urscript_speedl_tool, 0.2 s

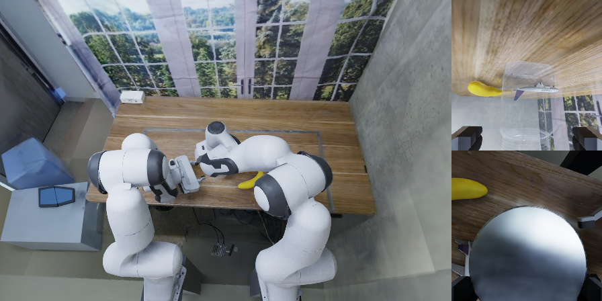R -63 1071 603, -4 100 7, -97 -2 -25, 77. L -152 1143 576, 87 28 40, -41 1 91, 76. Camera 1235, -1 86 52, 100 2 0

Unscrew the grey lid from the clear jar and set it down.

speedl(in_tool([0.091, -0.018, 0.001, -0.07, -0.19, -0.40]), a=5) # right
rq_move(53) # right
speedl(in_tool([0.006, 0.000, -0.117, 0.00, 0.00, 0.00]), a=5) # left
rq_move(0) # left
